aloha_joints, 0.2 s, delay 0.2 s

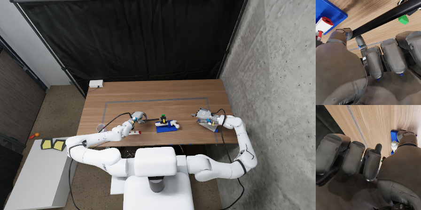R joints -73 -74 14 -88 -58 57 -23, 449 -332 170, 34 16 -93, -71 -60 -37, 40, tips -65 -137 233, -61 -187 234, -30 -144 134, -9 -147 131, 10 -154 123. L joints -15 74 109 -135 -4 32 16, 477 82 124, 3 -39 -92, 100 6 0, 10, tips -56 158 220, -56 177 222, -30 153 127, -9 155 123, 10 161 115. Camera -190 -2 1392, 54 -2 -84, -5 -100 -1
[-0.260, 1.290, 1.904, -2.350, -0.062, 0.551, 0.279, 0.10, -0.056, 0.158, 0.220, -0.056, 0.177, 0.222, -0.030, 0.153, 0.127, -0.009, 0.155, 0.123, 0.010, 0.161, 0.115, -1.276, -1.289, 0.243, -1.544, -1.014, 0.992, -0.404, 0.42, -0.065, -0.137, 0.233, -0.061, -0.187, 0.234, -0.030, -0.144, 0.134, -0.009, -0.147, 0.131, 0.010, -0.154, 0.123]

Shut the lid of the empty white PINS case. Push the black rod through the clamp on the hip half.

[-0.260, 1.289, 1.903, -2.348, -0.062, 0.551, 0.279, 0.00, -0.056, 0.158, 0.220, -0.056, 0.177, 0.222, -0.030, 0.153, 0.127, -0.009, 0.155, 0.123, 0.010, 0.161, 0.115, -0.839, -1.250, -0.061, -1.534, -1.147, 1.150, -0.428, 0.45, -0.065, -0.138, 0.233, -0.061, -0.187, 0.234, -0.030, -0.144, 0.134, -0.009, -0.147, 0.131, 0.010, -0.154, 0.122]
